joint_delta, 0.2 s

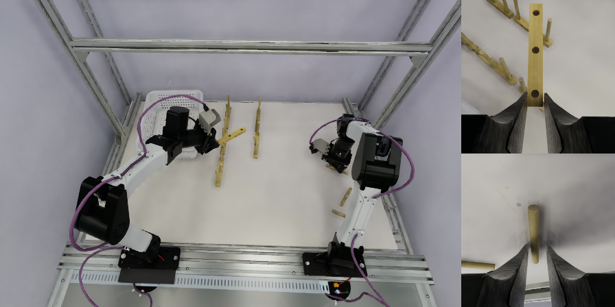R joints -9 124 88 -55 0 -76, 378 -403 13, -2 0 -100, 92 -39 -2, 19. L joints -19 83 59 -9 32 18, 363 100 195, 51 -72 -47, -81 -59 1, 17. Camera -181 15 928, 56 3 -83, 4 -100 -1

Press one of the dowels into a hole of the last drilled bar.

R500498498502500500481 L500500500500500500483
